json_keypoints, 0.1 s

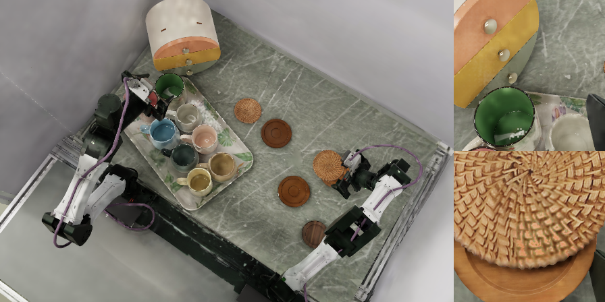R 448 -286 47, 3 78 -62, 100 -2 2, 89. L 282 316 331, 98 -8 -16, -10 -99 -13, 92. Camera -21 -125 1439, 22 15 -96, 56 -83 0
{"right": {"points": [445.0, -379.8, 121.4, 393.7, -284.9, 45.8, 502.3, -286.7, 47.9]}, "left": {"points": [163.6, 325.5, 350.4, 276.1, 261.0, 323.9, 287.3, 371.2, 338.7]}}

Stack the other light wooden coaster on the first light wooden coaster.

{"right": {"points": [443.7, -380.3, 105.5, 400.3, -284.7, 30.8, 494.1, -287.5, 31.6]}, "left": {"points": [163.6, 325.6, 350.3, 276.1, 261.0, 323.9, 287.3, 371.2, 338.7]}}
